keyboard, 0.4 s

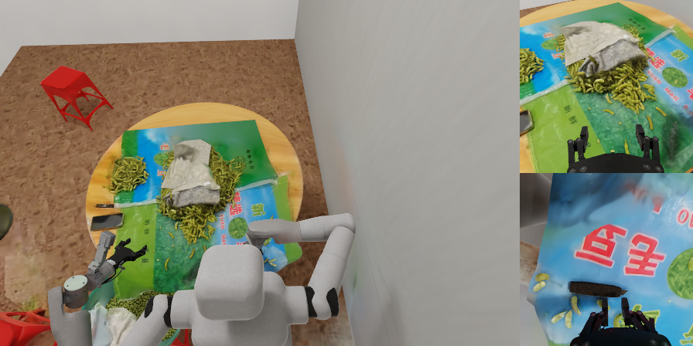R -14 1255 353, -5 100 7, -50 -8 86, 19. L -483 1059 314, 31 59 75, 93 -2 -36, 70. Camera 1302, 0 85 52, 100 0 0

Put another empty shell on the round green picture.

R> d32 f11 s33 e1 j1
